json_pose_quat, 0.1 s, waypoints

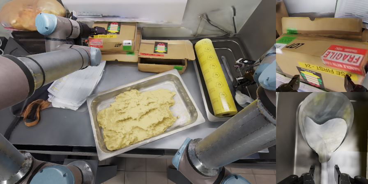R 484 -524 39, -1 1 -100, -12 99 1, 40. L 706 256 196, 61 -38 -69, 18 92 -35, 86. Camera 81 2 769, 43 4 -90, 4 -100 -3
{"right": {"position": [0.484, -0.524, 0.039], "rotation": [0.003, 0.060, -0.998, -0.004], "gripper": 0.040}, "left": {"position": [0.706, 0.256, 0.196], "rotation": [0.339, 0.023, 0.920, -0.196], "gripper": 0.086}}

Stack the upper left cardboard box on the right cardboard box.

{"right": {"position": [0.484, -0.524, 0.064], "rotation": [0.001, 0.060, -0.998, -0.003]}, "left": {"position": [0.722, 0.277, 0.193], "rotation": [0.339, 0.029, 0.920, -0.195], "gripper": 0.085}}
